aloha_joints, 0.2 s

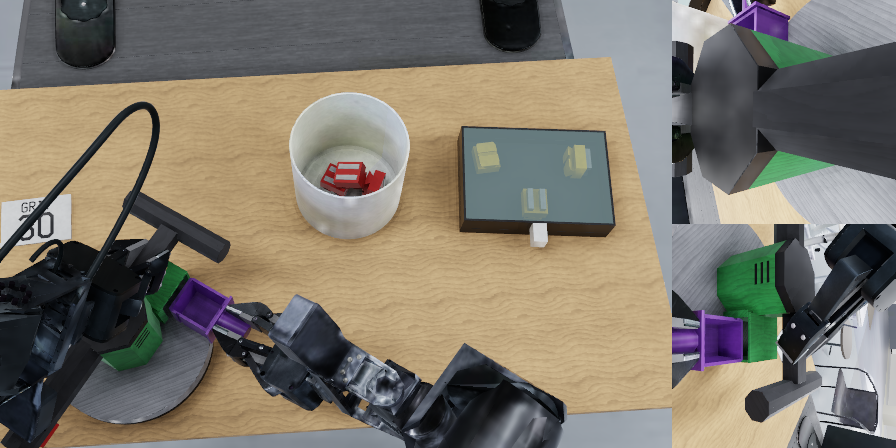R joints 0 -21 46 -98 -8 15 10, 350 76 87, 51 76 -41, 83 -56 -1, 18. L joints -90 54 -138 -116 -92 3 -28, 411 158 140, 55 -38 -74, 56 83 0, 20. Camera 121 -14 895, 39 -3 -92, -7 -100 0
[-1.575, 0.949, -2.412, -2.020, -1.600, 0.050, -0.496, 0.19, 0.003, -0.371, 0.796, -1.719, -0.142, 0.254, 0.169, 0.17]

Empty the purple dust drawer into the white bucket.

[-1.575, 0.949, -2.412, -2.020, -1.600, 0.050, -0.496, 0.00, -0.008, -0.358, 0.800, -1.707, -0.140, 0.259, 0.169, 0.00]
